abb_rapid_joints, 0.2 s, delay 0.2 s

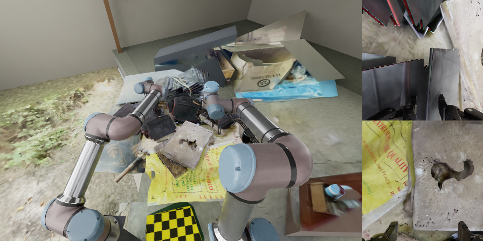R joints 96 -75 94 -113 -93 34, 588 -171 212, 9 -5 -99, 46 89 0, 87. L joints 74 -28 32 -70 -113 -132, 739 174 87, -47 -26 -85, -72 -44 53, 35. Camera -101 -26 963, 69 2 -73, 4 -100 1
T_ROB_R: MoveAbsJ [95.5,-75.2,93.5,-113.1,-92.8,33.7], vmax, fine, tool0;
T_ROB_R: g_MoveTo 86.9;
T_ROB_L: MoveAbsJ [74.3,-27.7,31.9,-70.3,-112.7,-131.6], vmax, fine, tool0;
T_ROB_L: g_MoveTo 34.9;

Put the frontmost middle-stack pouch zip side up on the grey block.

T_ROB_R: g_MoveTo 87.6;
T_ROB_L: MoveAbsJ [74.6,-27.0,29.7,-68.7,-112.6,-131.4], vmax, fine, tool0;
T_ROB_L: g_MoveTo 0.4;
